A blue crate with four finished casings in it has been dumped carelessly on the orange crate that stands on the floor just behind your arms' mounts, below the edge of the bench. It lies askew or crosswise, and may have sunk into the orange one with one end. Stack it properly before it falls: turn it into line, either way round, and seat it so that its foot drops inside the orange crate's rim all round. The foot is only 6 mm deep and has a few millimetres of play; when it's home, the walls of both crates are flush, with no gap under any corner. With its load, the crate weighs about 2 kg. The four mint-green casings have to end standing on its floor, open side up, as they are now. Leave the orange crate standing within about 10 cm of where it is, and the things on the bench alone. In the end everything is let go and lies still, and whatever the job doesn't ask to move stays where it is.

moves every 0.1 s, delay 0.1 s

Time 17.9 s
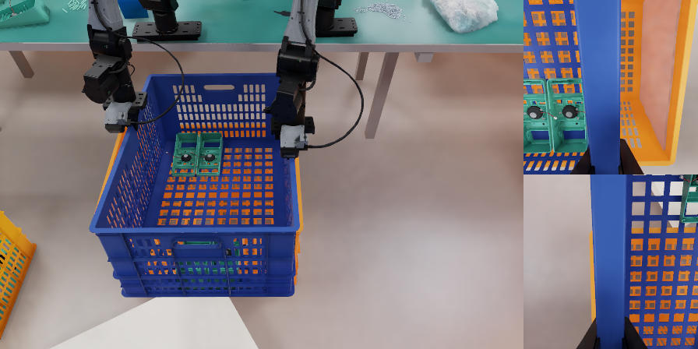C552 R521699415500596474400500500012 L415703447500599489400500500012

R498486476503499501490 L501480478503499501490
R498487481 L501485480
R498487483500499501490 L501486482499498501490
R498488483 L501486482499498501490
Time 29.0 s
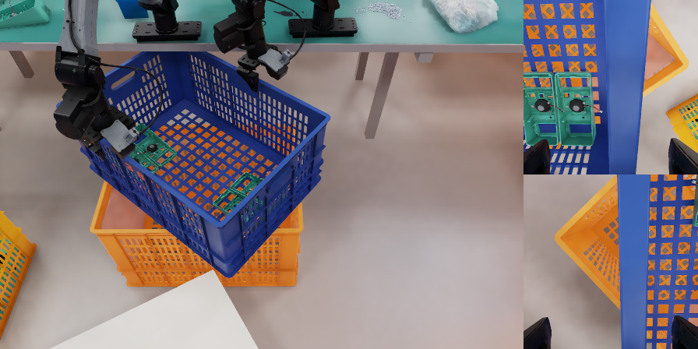C552 R504694485516598494435506424075 L409696424500600506437505422076

R484457499497499505500 L499449490494500500500
R486463488497506505500 L491455501494508499500
R487471476497514506500 L484465515495515497500
R491481478498515505500 L484478518496515497500
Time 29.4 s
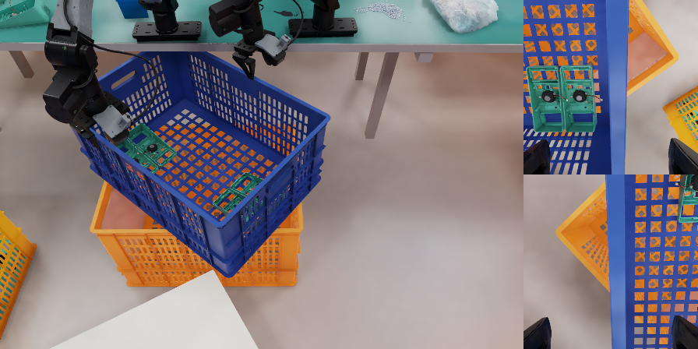C552 R500684482513599491433503426075 L407683424500600501433501425076

R497483475500519503500 L485487530499518495500
R499481472500523502500 L488490536500521494500
R497483476499519503500 L493491528500517494500
R499485475500522502500 L490489528498519495500
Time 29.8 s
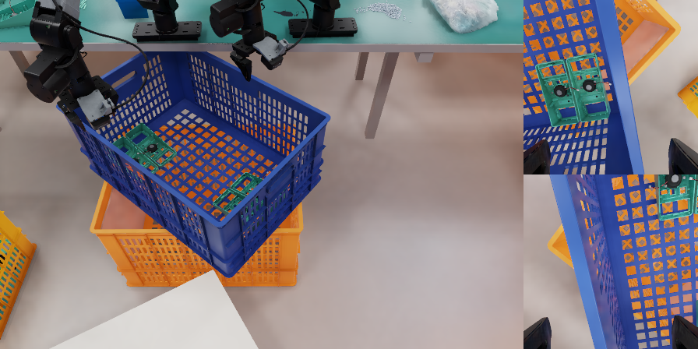C552 R501680474510599490422502438075 L400679433502600501420503440076

R502485473500525501500 L490489532498521495500
R500487476500520501500 L494493528499517495500
R502489476500523501500 L492492526497519496500
R504491474501525500500 L493493531497521496500
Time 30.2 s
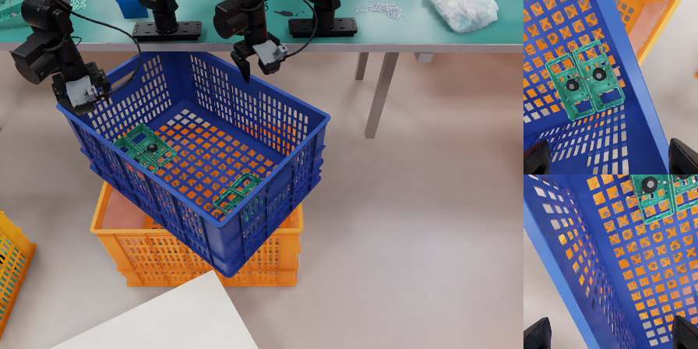C552 R502677467507599489412501453075 L397676441505600500411504455076

R508491467502528500500 L491493538497525496500
R509492465502531499500 L488493539497527497500
R511494465502532500500 L490495538496527498500
R511495466501533500500 L492496538496527498500
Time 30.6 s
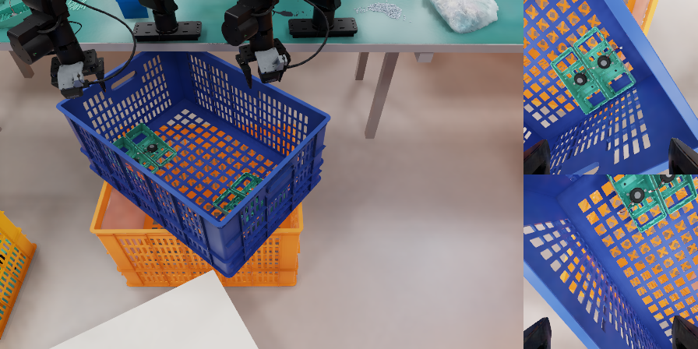C552 R506674455505599489403502476075 L392674454505600496402504480076

R513495466501534500500 L494497538497527498500
R513496466501534501500 L495498537497528498500
R515497466501534501500 L496500536496527499500
R516497466500534502500 L497501536496527499500
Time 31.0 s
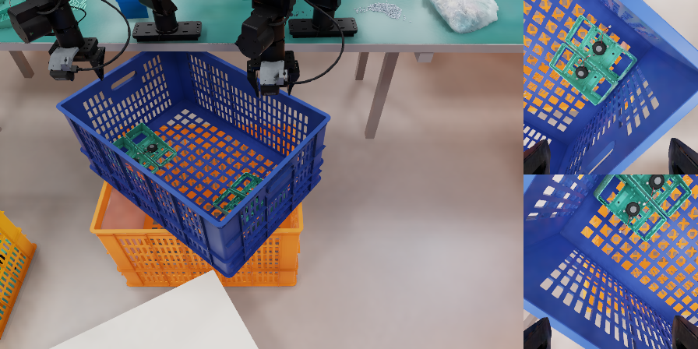C552 R512674444502599489400502504075 L388673466502600492400503508076

R516498466499534502500 L498501536496527500500
R517497466499534503500 L498502535496527501500
R516498469498532503500 L499502532496526501500
R514497473497529503500 L500503528497523501500
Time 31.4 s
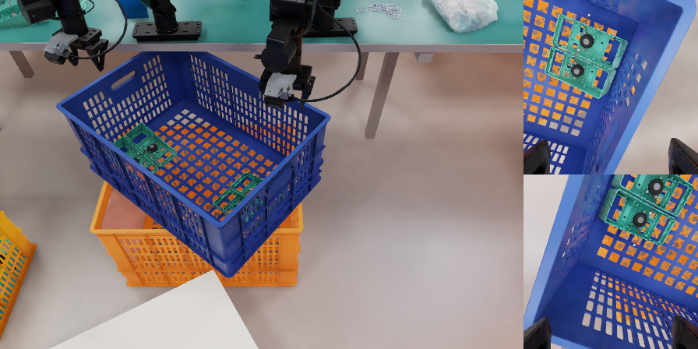C552 R520674432498599489405501532075 L386672477497599488407501536076

R510497477497526503500 L501504524497519501500
R503497484498519502500 L502504516498513500500
R502497486498515502500 L502504514499511500500
R502497488498513502500 L502504513499509501500
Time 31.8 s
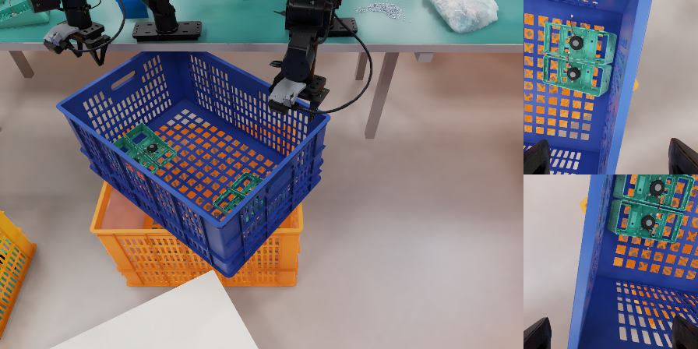C552 R523674427495599488413501550075 L386672482493599486413501550076

R504497488497511503500 L503504514499509501500
R504498489498510503500 L502504512500508501500
R502498489498509503500 L502504511500508501500
R501497488497508503500 L502505511500507500500
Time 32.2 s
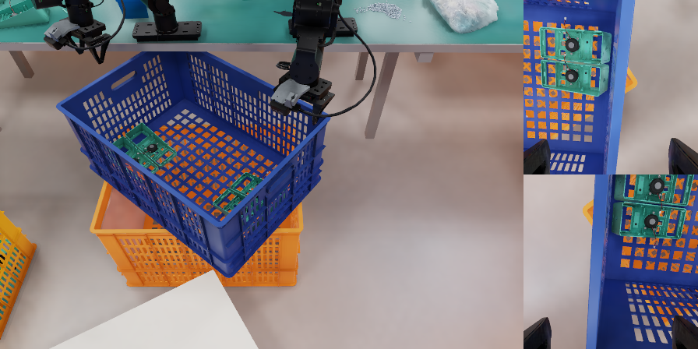C552 R526674424493599488418501557075 L386672484491599486417500556076

R501497488497508503500 L502504512500507501500
R502497488497508502500 L502505512500507501500
R500497489498506502500 L503505509500505500500
R498497492498504502500 L503505507500504500500
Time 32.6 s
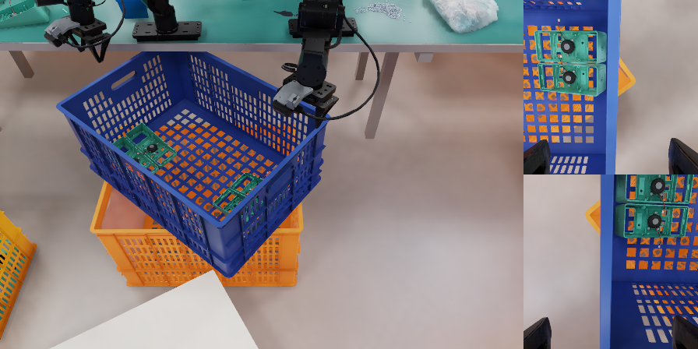C552 R528674422492599487421501562075 L385672486489598486421500561076

R496497494498503502500 L503504505
R496497495499502503500 L504504505
R496498496499501503500 L503504505
R496497495 L503505505
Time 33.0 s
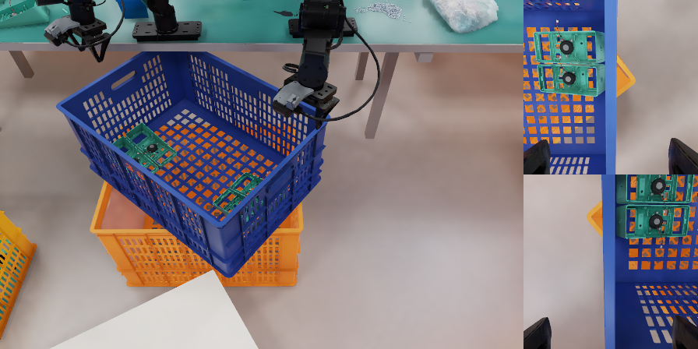C552 R527673422491599487422501563075 L386672487489598486421500562076

R497498496 L503504504
R498499497 L502502502
hold
hold
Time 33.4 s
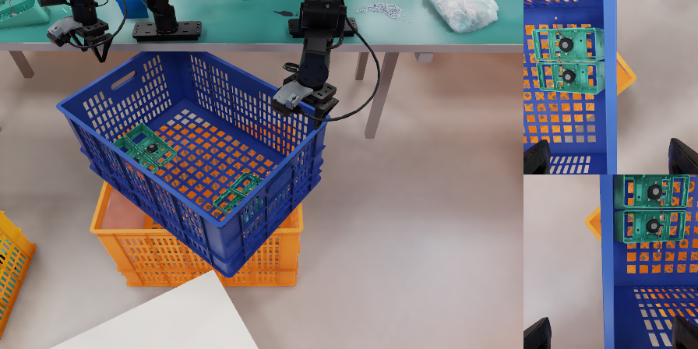C552 R527673421489598486423500563075 L386673488489598486422500562076

hold
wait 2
R499514498 L497513498
R498528497501500500500 L495527495
R498541501504500499500 L497540496501500498500
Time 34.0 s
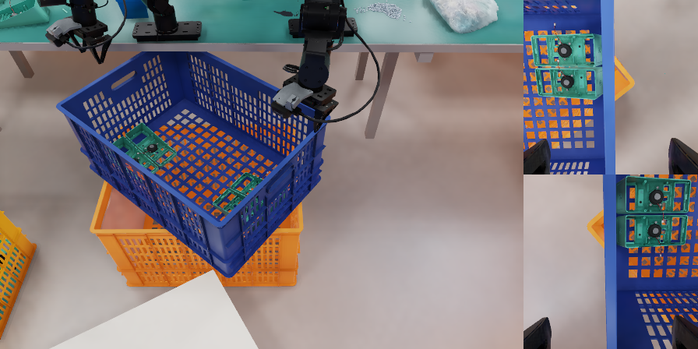C552 R526675418488598483423502563075 L384676486485597484422498563076

R499545506506500499500 L502543499502500496500
R499535510505500499500 L504531501502500496500
R498530511505500499500 L504526500502500496500
R498526510504500499500 L502524498
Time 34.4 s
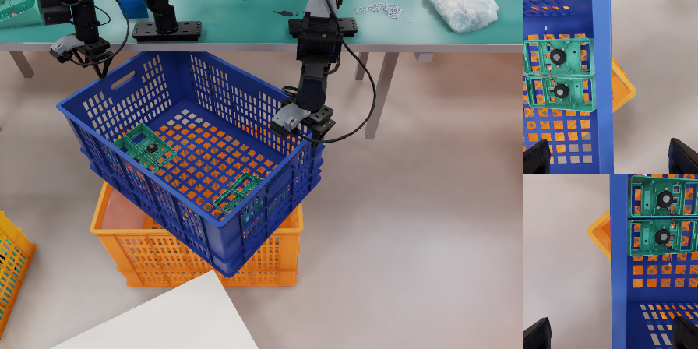C552 R526686416488598484423501563075 L383686485485598484422499563076

R498523510504500499500 L504520499502500497500
R498522512504500499500 L506519501502499497500
R497520512504500499500 L504516500
R498520512504500499500 L504517500502499497500
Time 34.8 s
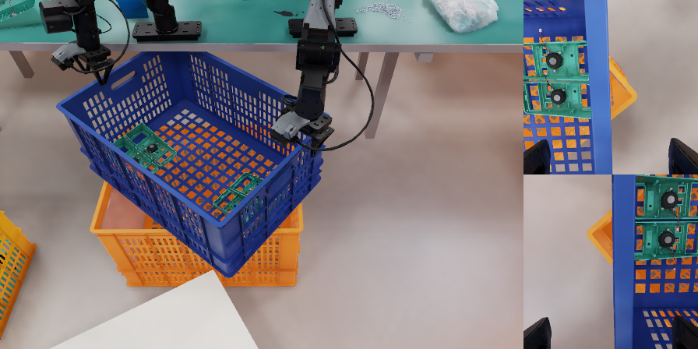C552 R526691415488598484423501563075 L382692485485598484423499564076

R499519513504500499500 L505514501502499497500
R499517513504500499500 L504513500502499497500
R498517513504500499500 L504513500
R498517513504500499500 L504514499502499498500
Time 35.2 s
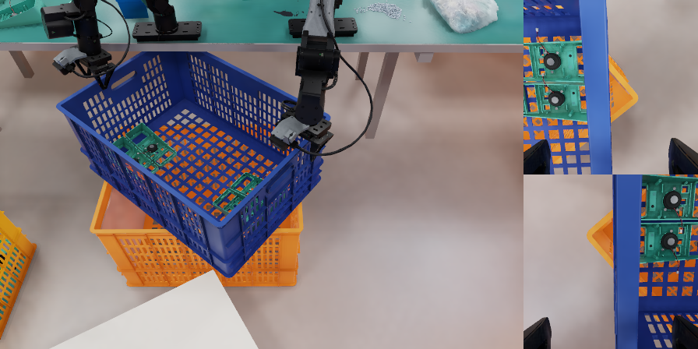C552 R525694414488598484423501563075 L382695485486598485423499564076

R498518513504500499500 L504513499
R498515514505500499500 L506511500502499497500
R498512514505500499500 L506508500501499497500
R498509514504500499500 L506506500
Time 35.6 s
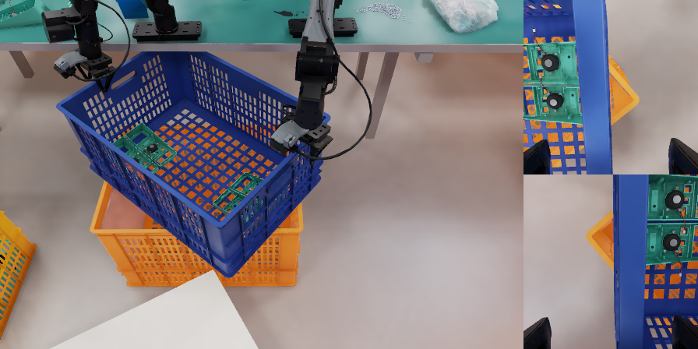C552 R525697415488598484423501563075 L381697484486598485423499564076

R498507513504500499500 L505505500
R498507513504500499500 L505505500502499498500
R498507513504500499500 L505505500
R498506512503500499500 L504504500
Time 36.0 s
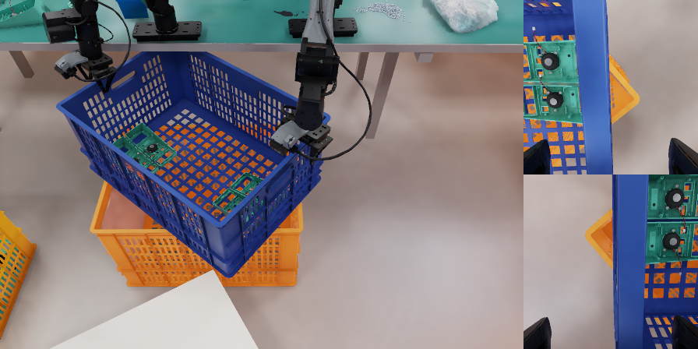C552 R526697415488598485423500563075 L382698485487598485423499564076

R498504509 L502502499
R498502504
R500499500
hold
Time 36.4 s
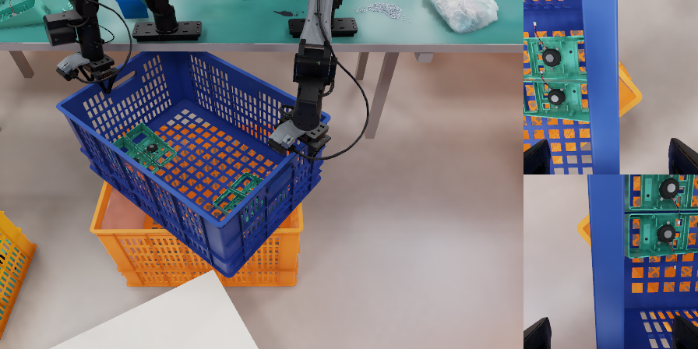C552 R525699418489599488423499564075 L383698484488598486423500563076

hold
hold
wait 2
R500499499500500500460 L499499500499500500460
R500499499500500500460 L499499500499500500460
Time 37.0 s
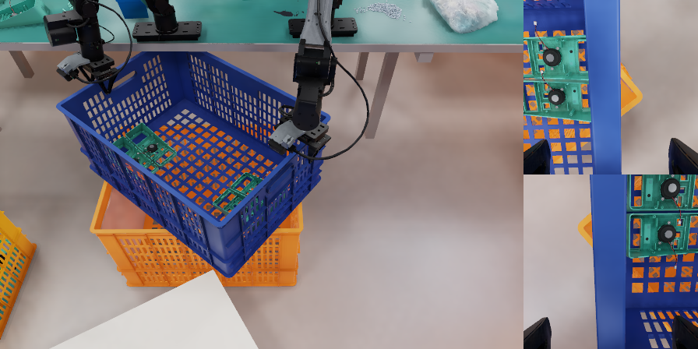C552 R525699418489599488423499563055 L383698484488598486423500563055

R500499499500500500460 L499499500500500500460
R500499499500500500464 L499499500500500500464
R500499499500500500475 L499499500500500500476
R500499499500500500489 L499499499499500500489
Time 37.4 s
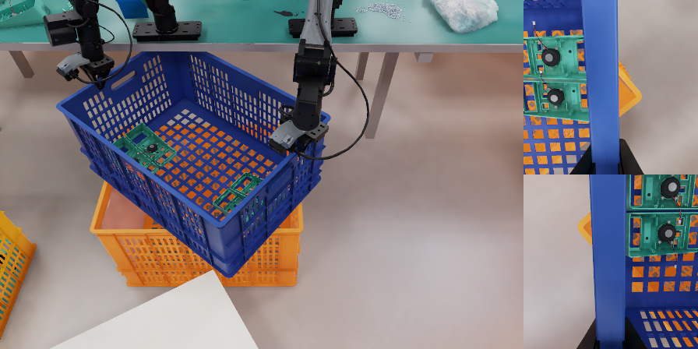C552 R525699418489599488423499563012 L383698485488598486423499563012

R500499499500500500489 L499499499499500500489
R500499498499500500489 L499499499499500500489
R499494497 L500494498
R498489497 L500488498500500501490
R498489496 L498488497
R498490496 L497489497
R497490495 L496491496
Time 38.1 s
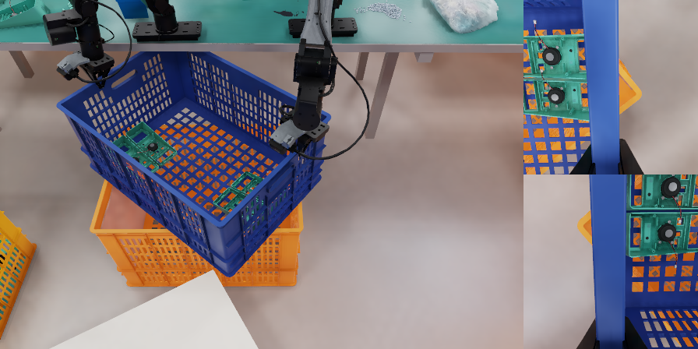C552 R525698418489599488423499563012 L383698485489598487423499563012

R497490495 L496491496
R497490495 L496491496
R497490495 L496491496
R497490495 L496492495
R497491494497500501490 L496494494498500502490
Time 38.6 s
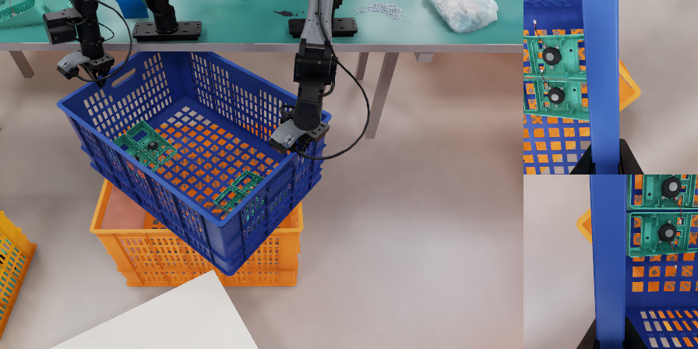C552 R526698419490599489423499563012 L384697486488599488423499563012

R497491494497500501490 L496495494497500502490
R497491494497500501490 L496495494497500502490
R497491494497500501490 L497496495
R497491494497500501490 L497497495
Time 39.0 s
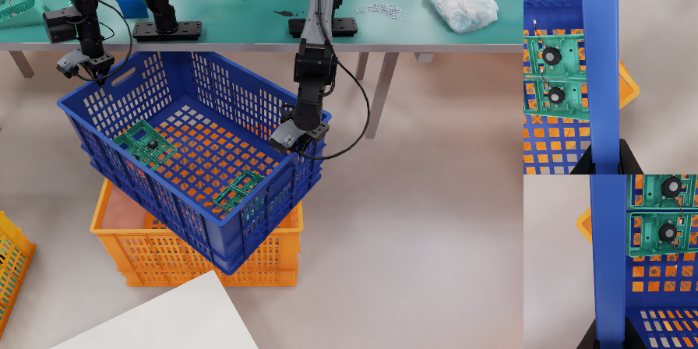C552 R526698419489599490423498563012 L384696486488599488423498563012

R497492495 L498498495
R497492495 L498498495
R497492495 L498498495
R497492495 L498498496
R497492495 L498498496
R497492495 L498498496
R497493496 L498499496
R497495497 L498499497
R497497498 L498500498
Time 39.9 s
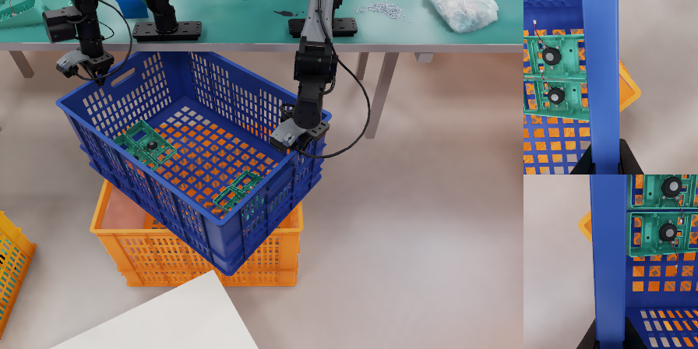C552 R526697418490599488423500563012 L384696485488598486423499563012

R497499499
R497500500
R498500500
R498500500
R498500500
R498500500
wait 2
R504501514500495501490 L495499487501495500490
R509502527501489500490 L490499473501489500490
R511502531501488500490 L490500471501488500490
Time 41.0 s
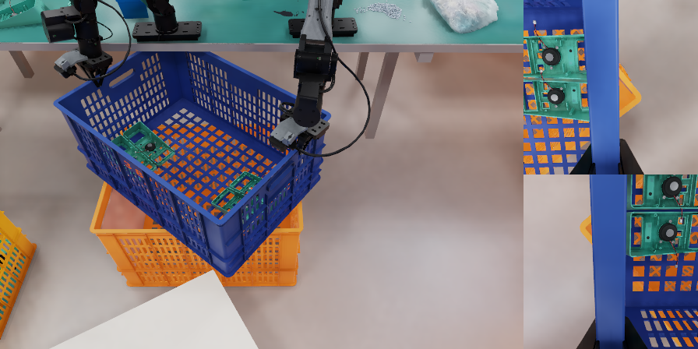C552 R526696420489598485420500560012 L381694480487598484420499560012

R514503538503487499490 L494504471502487498490
R515506545504486499490 L496506472504486498490
R515509544505487499490 L498507475505487498490
R513509545504487499490 L500507473504487498490
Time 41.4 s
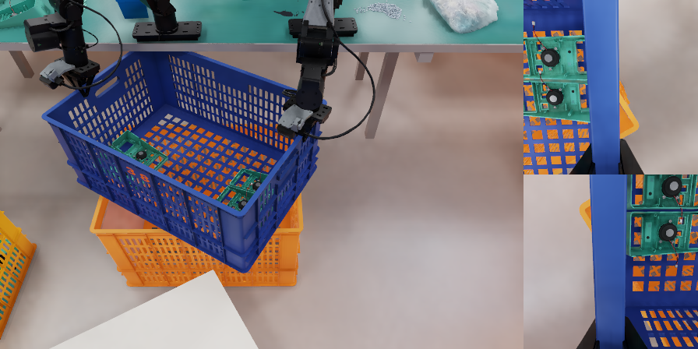C552 R529695430492598484412500547012 L376693468489598481412499547013

R511509546504486500490 L500506469504486498490
R510508542503487500490 L500505471503487498490
R507508542503487500490 L501505470503487499490
R505508545503486500490 L502505468503486499490
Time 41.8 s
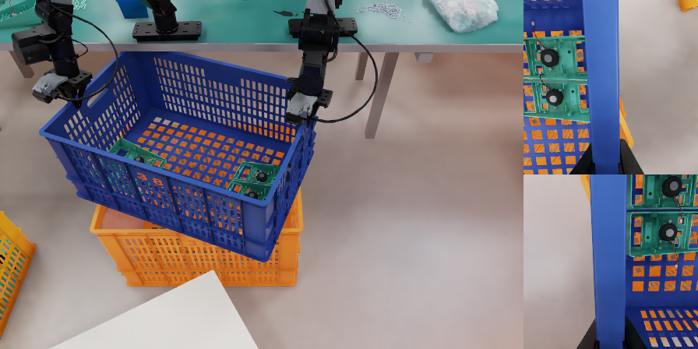C552 R531695442494598483406500533012 L375693456491598480406498534013

R505509542503487500490 L503505471503487499490
R503509543503487500490 L505506471503487499490
R501510542503487500490 L506507472503487499490
R501510541503488500490 L506507472503487499490
